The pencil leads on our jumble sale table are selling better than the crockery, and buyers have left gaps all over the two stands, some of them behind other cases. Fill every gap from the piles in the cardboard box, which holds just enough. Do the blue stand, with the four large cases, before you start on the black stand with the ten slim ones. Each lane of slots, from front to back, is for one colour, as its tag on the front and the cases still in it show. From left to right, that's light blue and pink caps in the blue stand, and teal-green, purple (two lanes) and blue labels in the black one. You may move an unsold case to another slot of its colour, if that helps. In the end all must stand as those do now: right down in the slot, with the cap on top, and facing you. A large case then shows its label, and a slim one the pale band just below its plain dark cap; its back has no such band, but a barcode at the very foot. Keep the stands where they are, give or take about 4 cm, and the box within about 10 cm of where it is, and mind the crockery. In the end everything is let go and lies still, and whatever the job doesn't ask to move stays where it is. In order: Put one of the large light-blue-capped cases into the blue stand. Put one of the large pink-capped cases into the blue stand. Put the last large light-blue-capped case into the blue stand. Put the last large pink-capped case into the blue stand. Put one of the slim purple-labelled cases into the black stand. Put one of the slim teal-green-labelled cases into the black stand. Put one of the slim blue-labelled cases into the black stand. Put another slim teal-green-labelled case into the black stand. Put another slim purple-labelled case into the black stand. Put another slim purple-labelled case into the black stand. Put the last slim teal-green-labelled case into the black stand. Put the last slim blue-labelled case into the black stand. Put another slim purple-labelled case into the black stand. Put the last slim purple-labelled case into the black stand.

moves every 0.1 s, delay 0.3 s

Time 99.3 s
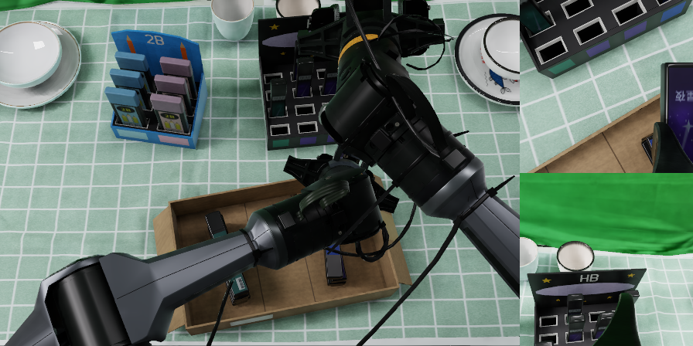C566 R530632360513556582598482496065 L527687329504584555593517467022

L503487524513518516490
L503486523513517516490
L503486523513517517490
L503486522513516517490
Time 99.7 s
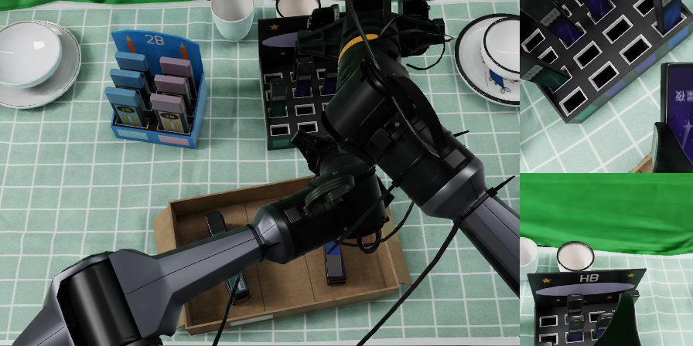C566 R530632360513556582598482496065 L526686336503578563581535452022

L502485522513516517490
L502485522513516517490
L503484522513515518490
L503484521513515518490
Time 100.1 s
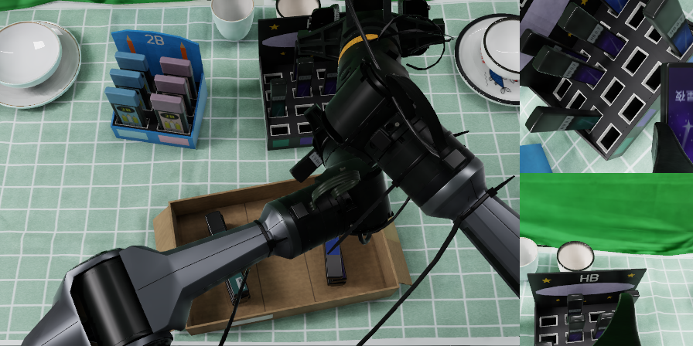C566 R530632360513556582598482496065 L526683342503571570562554443022

L503483520512514518490
L502483520512514519490
L502483520512513519490
L502483519512513520490
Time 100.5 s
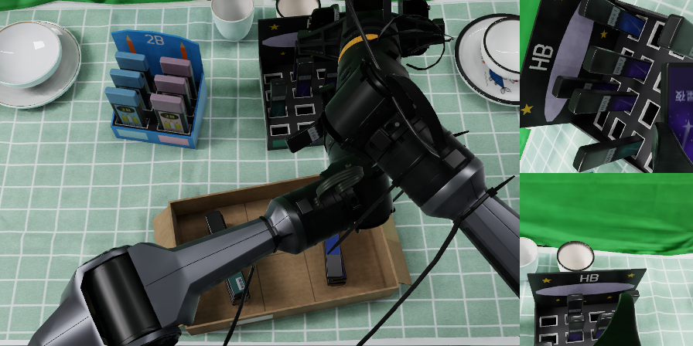C566 R530632360513556582598482496065 L525680349503563577539570441022

L503482518512513520490
L503482518512512520490
L503481517512512520490
L502481517512511520490
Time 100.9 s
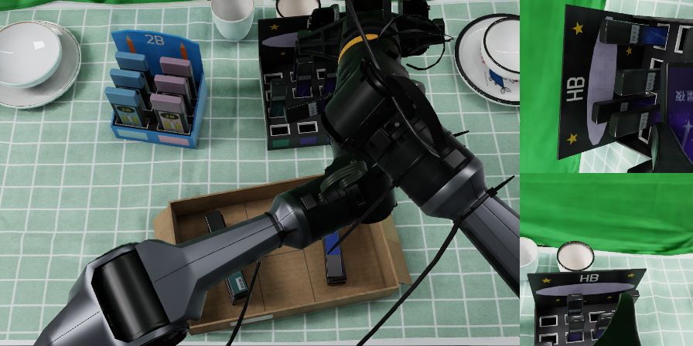C566 R530632360513556582598482496065 L525677355503556583514582444022

L502481516512511521490
L503481516512510521490
L503481516512510522490
L503481515512510522490
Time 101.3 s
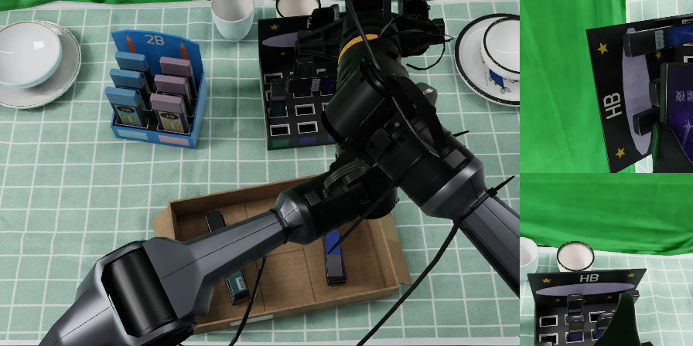C566 R530632360513556582598482496065 L525673360503548588488587452022

L502481514512509522490
L502480514512508522490
L502479513512508522490
L503479513512507522490
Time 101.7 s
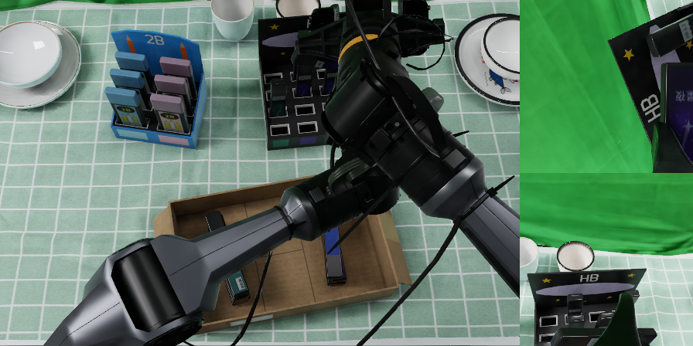C566 R530632360513556582598482496065 L526669365504540591462585464022

L502480512512507523490
L502480511512506523490
L502480511511506523490
L502479510511505523490
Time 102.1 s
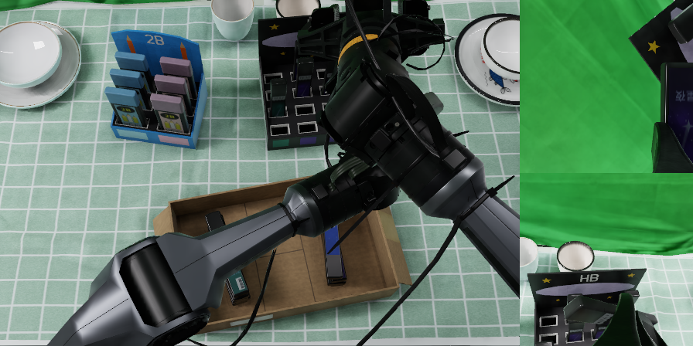C566 R530632360513556582598482496065 L527664369504532595439576477022

L502479510512505523490
L502479509512504524490
L502483507509503516490
L502484506508502515490
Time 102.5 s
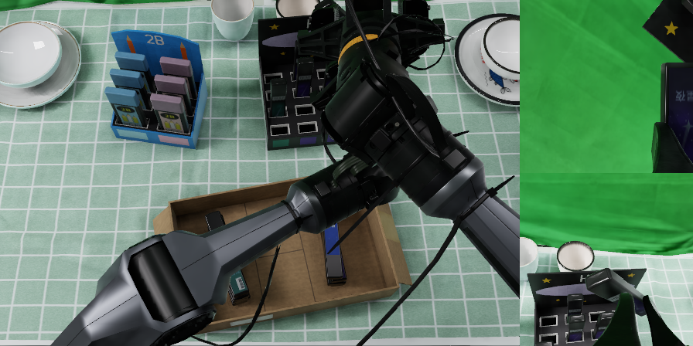C566 R530632360513556582598482496065 L528659373504524597421560489022

L501484505508502514490
L501484505508502515490
L501484505508502516490
L501484505508501516490
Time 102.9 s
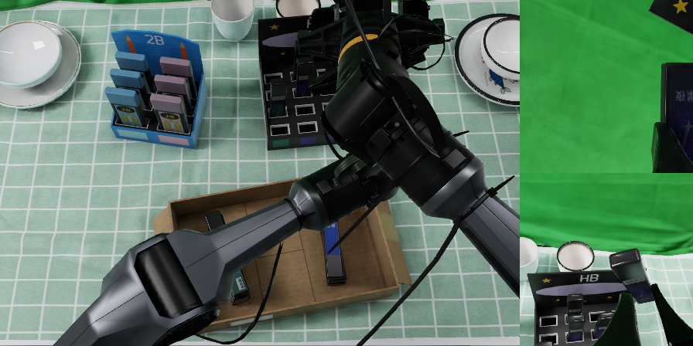C566 R530632360513556582598482496065 L529655375505518598410544496022

L501485504508501514490
L501485503507501512490
L500488502506500508490
L500490501504500504490
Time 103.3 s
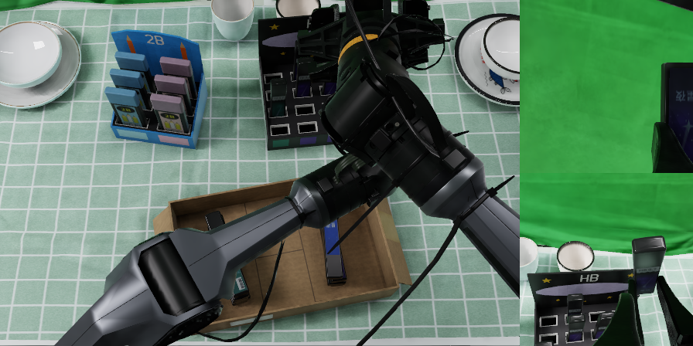C566 R530632360513556582598482496065 L530653376505513599404529501022

L499491500504499502490
L499492500503499501490
L499491500503499501490
L499491500503499500490
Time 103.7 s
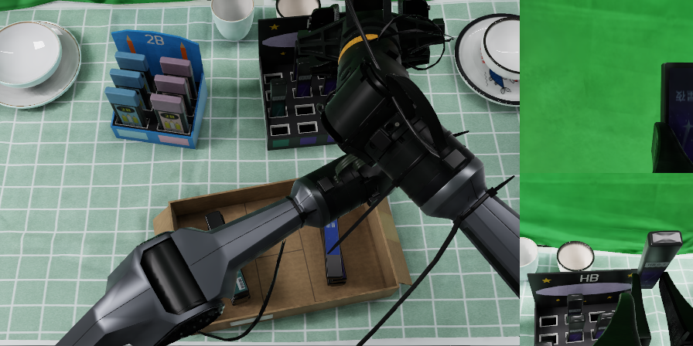C566 R530632360513556582598482496065 L530651377506511599402521503022

L499493500
L499495500
L499498500
hold
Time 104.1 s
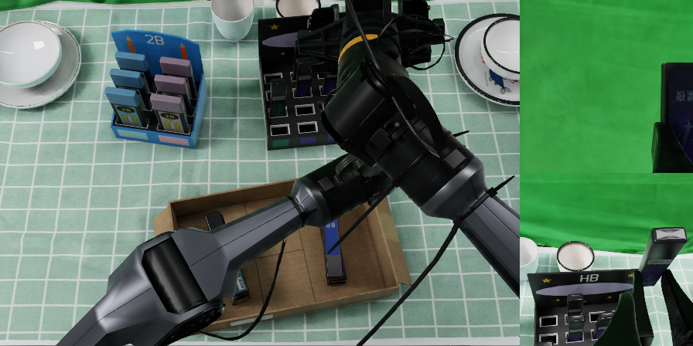C566 R530632360513556582598482496065 L530650377506509599402521504022

hold
hold
hold
hold
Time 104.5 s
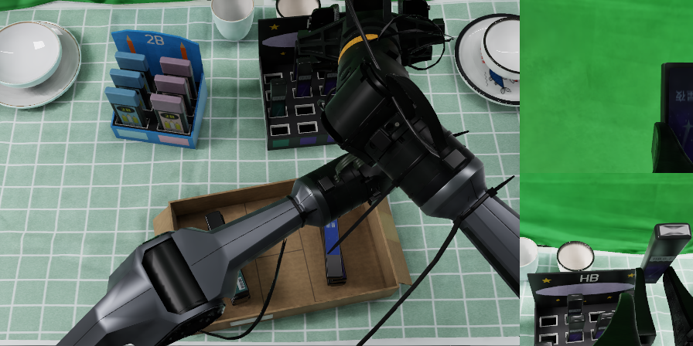C566 R530632360513556582598482496065 L531649377506508600402520504022

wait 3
R500500506500500500490
R500500512500500500490
R501500523500499499479
R502501532500499499483
R502501533500498499491
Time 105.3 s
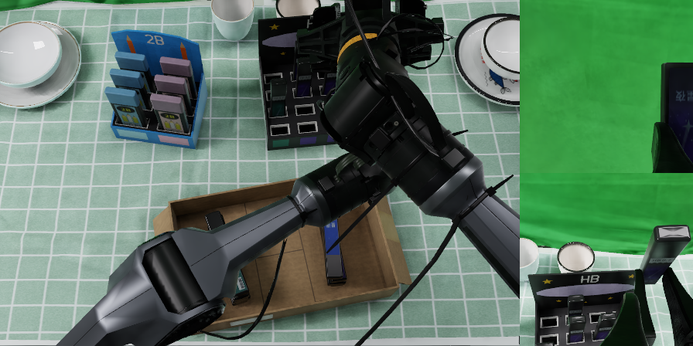C566 R530632361513555582598483496058 L530649377505508600402520503022

R501502529
R501503520
R501504514
R500502508
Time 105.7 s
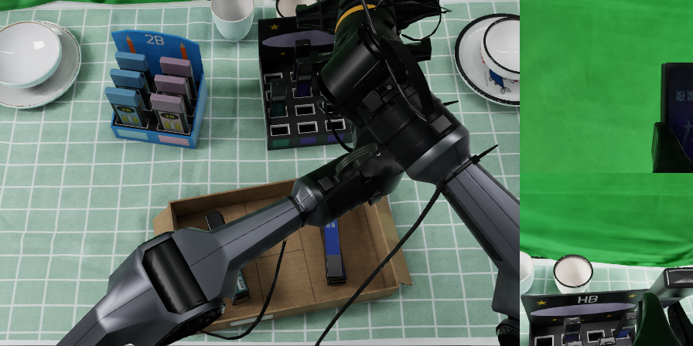C566 R530633370514555582598481496039 L530649377505508600402520503022

R500501505
R500499503
R500499502
R501499502
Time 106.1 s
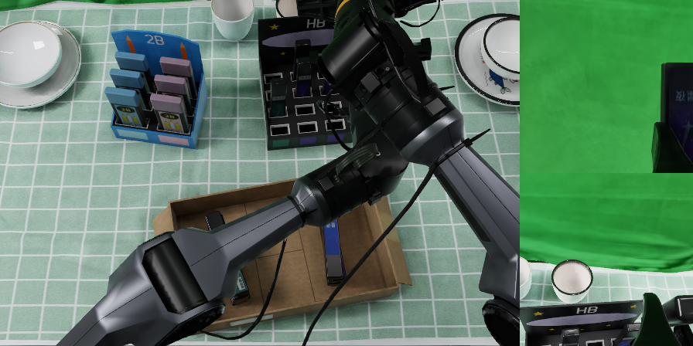C566 R530634374513556582598480497039 L530649377505508600402520503022

R501500502
R500500502501499501461
R500500501501500500461
R500500500500500500476
R502500500500500500478
R501500500500500500478
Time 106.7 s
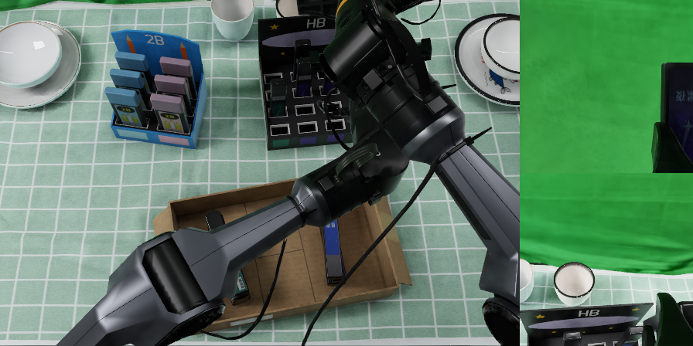C566 R530634375512555583598481498023 L530649377505508600402520504022

R501501500500500500478
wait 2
L500499500500500500518
L500499500500500500518
L500499500500500500515
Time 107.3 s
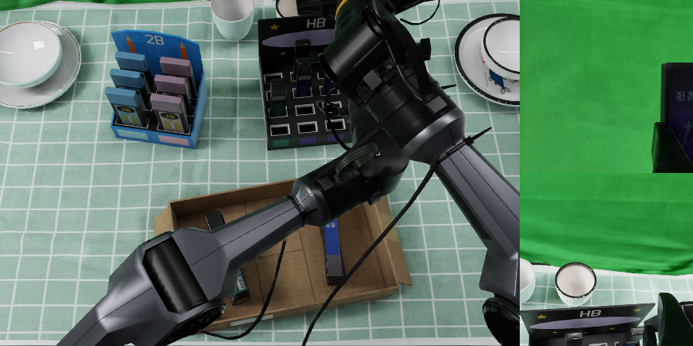C566 R530634375512555583598482498022 L530649377505508600402520503022

R501498499
R500498499
R500498499
R500498499
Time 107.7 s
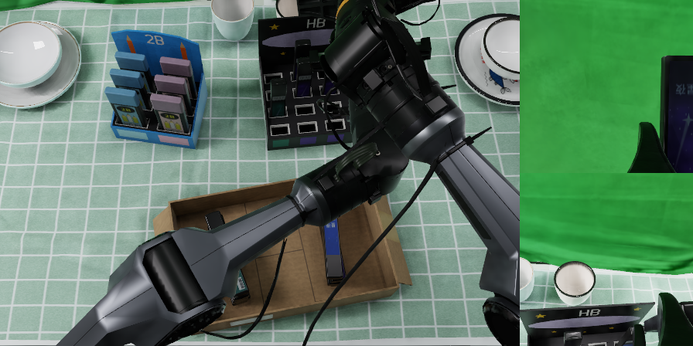C566 R530635375512555582598481498022 L530649377505508600402520503038

R500498499 L500500494
R500498499 L500500487
R500497499499500501490 L501500473499502500500
R501496499498499502490 L505497460500503499500
R501495499498499503490 L507494458500504499500
R500496498496497505490 L502493456499504496500
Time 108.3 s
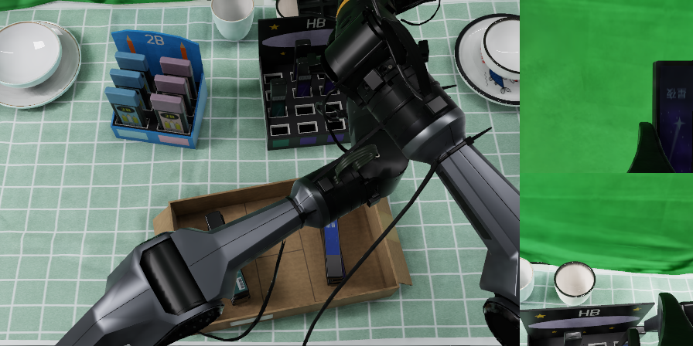C566 R530634375512555582598481498022 L529650376504509599402519502039

R499496496494495507490 L496495456497504494500
R499496495493494508490 L492496457496503492500
R496510495489493511490 L483497465494500487500
R493525496486492513490 L473499472491497482500
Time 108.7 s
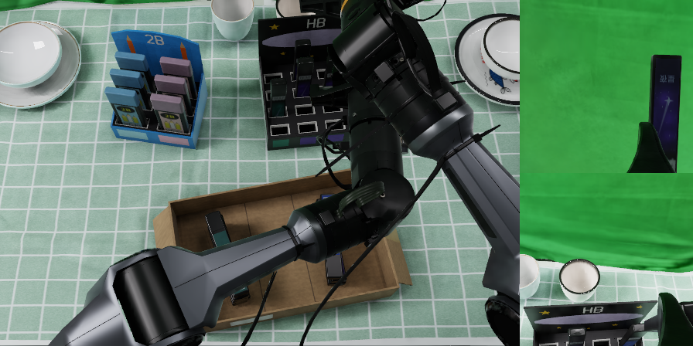C566 R530633374508558581599485501022 L530649363508511599402521506039

R491530510488494510490 L468502481490495480505
R490530524491497507490 L467503487490494480505
R490524530495498504490 L474504491492495484500
R492532528495499502490 L474505494492494484500
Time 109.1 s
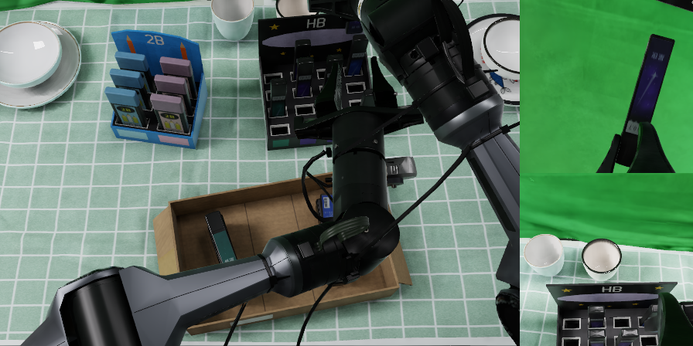C566 R530636373496568573600496509022 L524648353509516598406534503040

R494538524495500500490 L473506495492492483500
R495534518496500500490 L476506497493493485500
R495536515497500500490 L475506497493493485500
R495539511498500500490 L473506497492492484500
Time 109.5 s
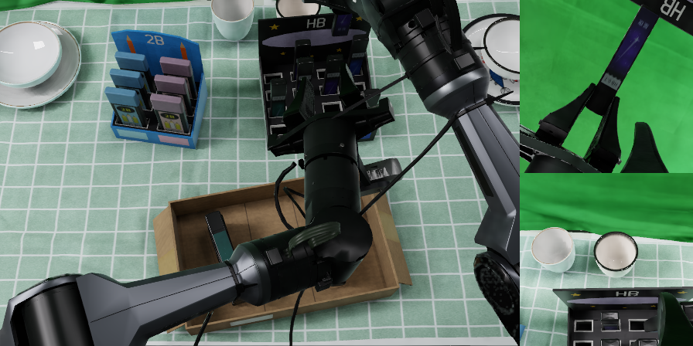C566 R528645381492572569599501511022 L515649349507523597414551494043

R495537508498500501490 L477506497493493486500
R496542507 L476506496493492484506
R498545506 L473508495492490482506
R499539505 L470509495491489479505
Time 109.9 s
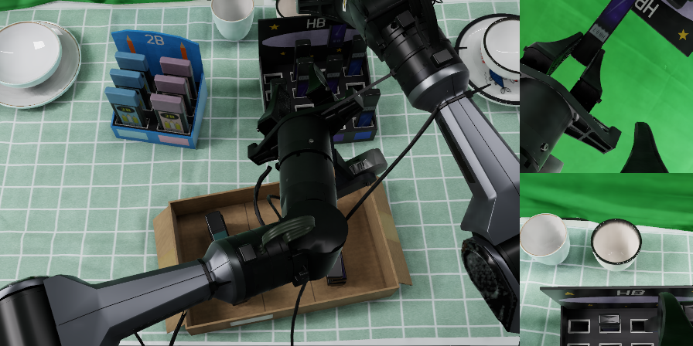C566 R527656384492575566599500511022 L507650348502529596424563483043

R499531505 L468509495491488477500
R499518505 L469509494492487477500
R499510504 L472510493492487477500
R499507503 L474510491492488478500
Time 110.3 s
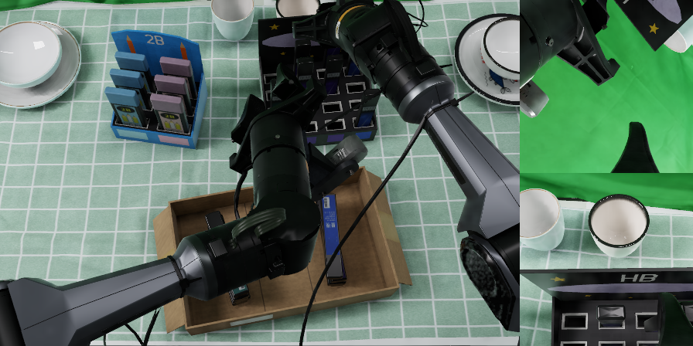C566 R526668384492576564599501511022 L497652347497536593440574469050

R500507503 L474511491492488478500
R500506503 L474511490492487478505
R500506503 L475511489493486477506
R500505502 L477511488493486477505
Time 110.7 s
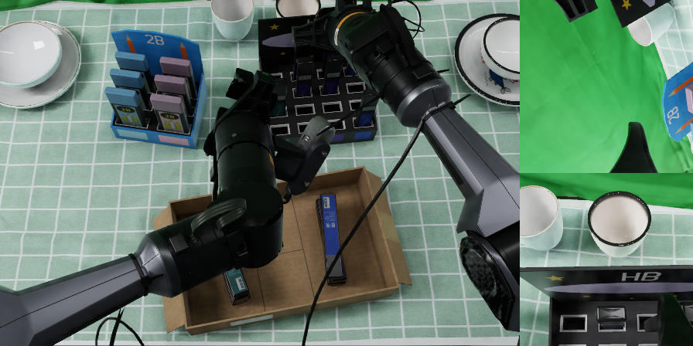C566 R526670384492575565599501511022 L487655344492544589465582456050

R500505501 L478511487493486477500
R500503501 L479511487493486478500
L480511486494486478500
L481511486494486478500
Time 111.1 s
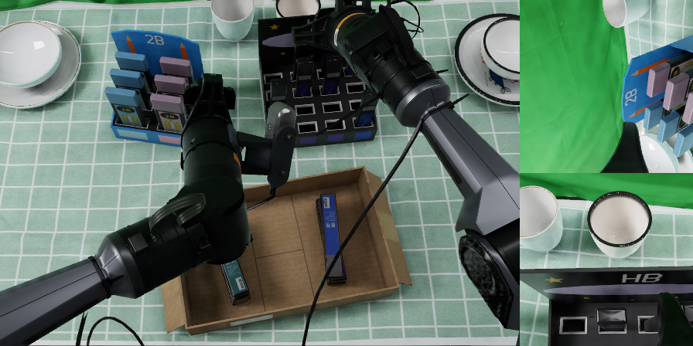C566 R526671385492575565599501511022 L478658341488553584492584446057

L482511485494486478500
L483511484494485478506
L484511484494485478506
L485511483495484478500
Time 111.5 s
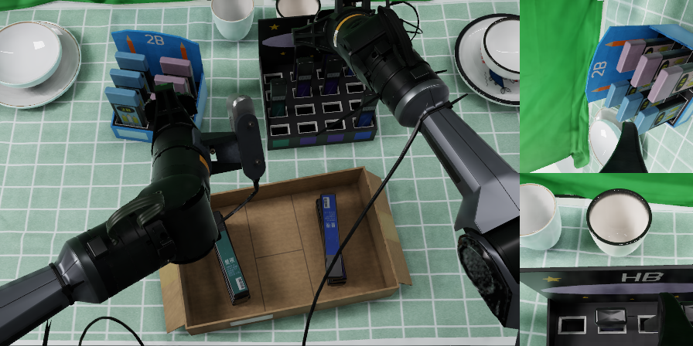C566 R526672385492576565599501511022 L471661336487560579520579442057

L486512483495484478500
L487512483495484478500
L488511483495484479500
L489511482495484479500
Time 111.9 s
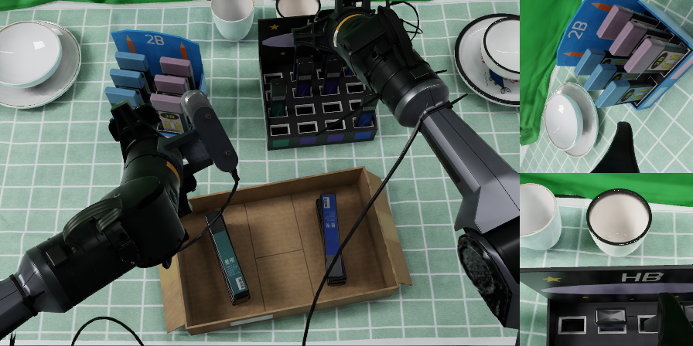C566 R526672385492576565599501511022 L465663330487567573546569445063

L490511481495484479500
L490511481495483479500
L491511481495483479500
L492511482495483479500
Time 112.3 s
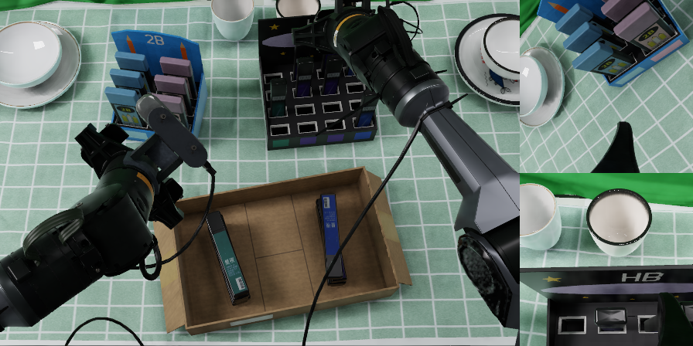C566 R526672385492576565599501511022 L460666324488573567569554453063

L494511482495483479500
L495510481495482479500
L496510481495482479500
L496510481495482480500
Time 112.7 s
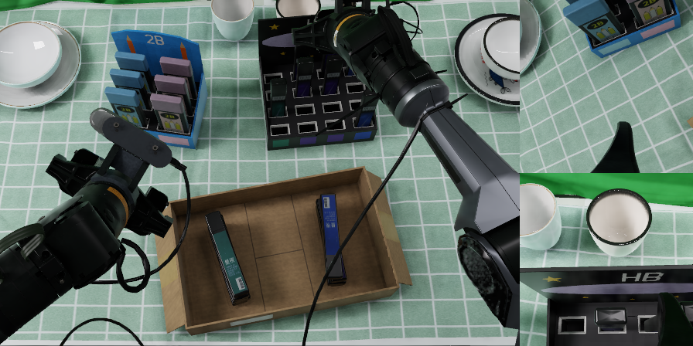C566 R526672385492576565599501511022 L457669318491579561587536466063

L496510482495482480500
L497510482494482480500
L498510482494482480500
L500509483495483481500
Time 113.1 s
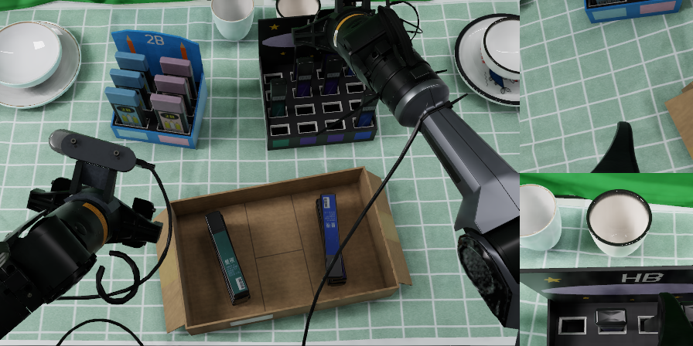C566 R526672385492576565599501511022 L455671312495583555597516484063

L501508485496485483500
L502506488497487486500
L502506490497489488500
L503505491497490489500
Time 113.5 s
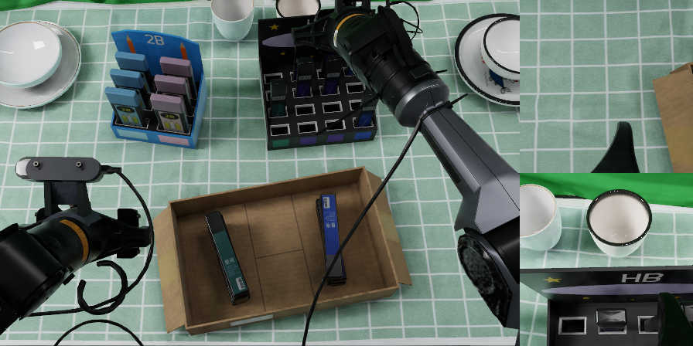C566 R526672385492576565599501511022 L454673306501587550600497503063

L502505492498491489500
L503504494499494492500
L503504495499494492500
L503504495498494492500
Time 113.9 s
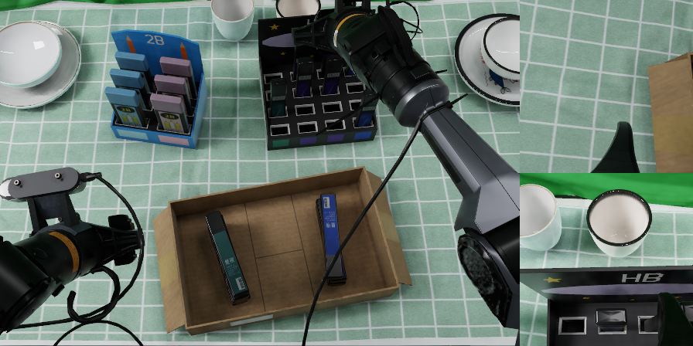C566 R526672385492576565599501511022 L454674303505588547598487516063

L503503497499495493500
L504503498500497495500
L504502500500499497500
L503502501
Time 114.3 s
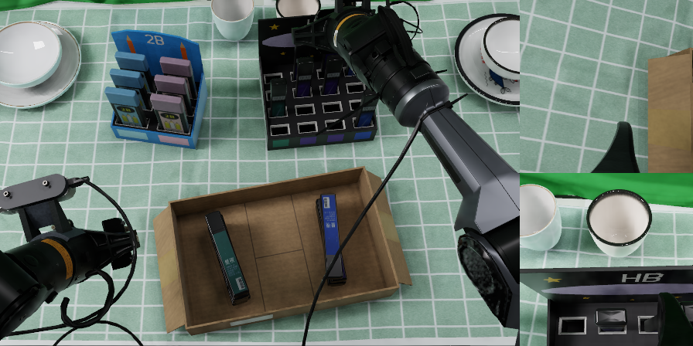C566 R526672385492576565599501511022 L454674301507589546596481523063

L503501501
L504501501
L503502501
L502502500
